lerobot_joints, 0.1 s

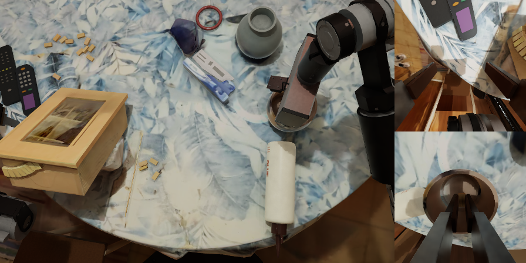R joints 162 -98 -113 -54 24 122 -47, 570 -165 75, 1 0 -100, 97 -26 1, 9. L joints -126 -90 101 -112 -13 147 -21, 477 468 95, -2 -1 -100, 2 -100 1, 74. Camera 370 -47 743, 18 10 -98, 9 -99 -9
{"right_j1.pos": 162.1, "right_j2.pos": -97.7, "right_j3.pos": -113.3, "right_j4.pos": -54.2, "right_j5.pos": 23.7, "right_j6.pos": 122.5, "right_j7.pos": -46.6, "right_grip.pos": 12, "left_j1.pos": -126.3, "left_j2.pos": -90.3, "left_j3.pos": 100.9, "left_j4.pos": -111.6, "left_j5.pos": -13.0, "left_j6.pos": 147.5, "left_j7.pos": -21.1, "left_grip.pos": 100}

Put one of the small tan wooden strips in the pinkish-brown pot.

{"right_j1.pos": 159.5, "right_j2.pos": -97.7, "right_j3.pos": -114.3, "right_j4.pos": -53.3, "right_j5.pos": 23.2, "right_j6.pos": 119.3, "right_j7.pos": -47.0, "right_grip.pos": 0, "left_j1.pos": -126.3, "left_j2.pos": -90.3, "left_j3.pos": 100.9, "left_j4.pos": -111.6, "left_j5.pos": -13.0, "left_j6.pos": 147.5, "left_j7.pos": -21.1, "left_grip.pos": 100}
